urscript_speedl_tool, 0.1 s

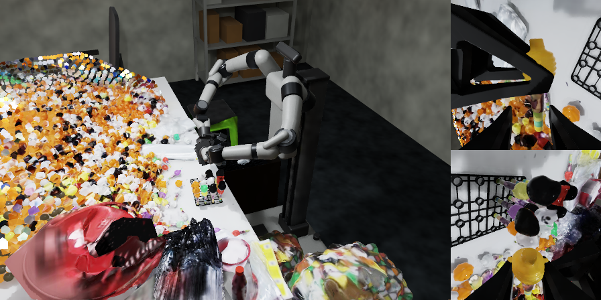R -87 1082 1539, 11 64 -76, 33 -74 -58, 25. L -115 1068 1514, -29 65 70, 32 76 -57, 33. Camera 1242, 0 56 83, 100 0 0

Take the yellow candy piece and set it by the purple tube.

speedl(in_tool([0.000, 0.000, 0.000, 0.00, 0.00, 0.00]), a=5) # right
rq_move(255) # right
speedl(in_tool([-0.001, -0.002, 0.025, 0.00, 0.00, 0.00]), a=5) # left
rq_move(165) # left
